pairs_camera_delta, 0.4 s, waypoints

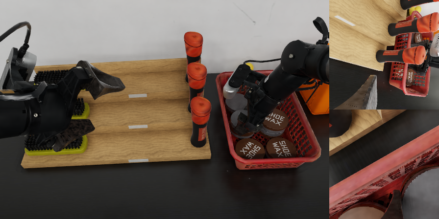R 192 26 673, -26 53 81, 49 -65 58, 65. L -103 -6 441, 61 -8 79, 58 -64 -50, 96. Camera 569, -4 -66 -75

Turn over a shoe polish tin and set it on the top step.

R: position x=-3 y=-21 z=-33 rotation rx=+0.4 ry=-1.5 rz=+3.0 grip=-11 | L: position x=+66 y=-22 z=-22 rotation rx=-13.8 ry=+16.3 rz=-6.5 grip=-1
